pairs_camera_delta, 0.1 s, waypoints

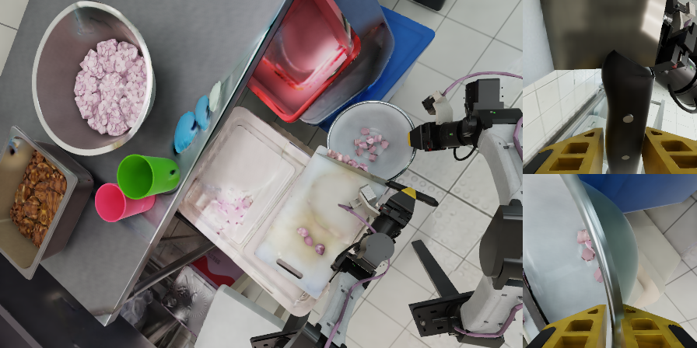R 389 -90 805, -42 0 91, 90 -10 42, 7. L 356 49 757, 63 -76 15, -20 -35 -92, 24. Camera 869, -32 4 -95

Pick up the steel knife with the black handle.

R: position x=-1 y=+0 z=+0 rotation rx=+0.5 ry=+0.5 rz=-0.2 grip=-7 | L: position x=+9 y=-6 z=-3 rotation rx=+0.6 ry=-0.1 rz=+1.7 grip=-24
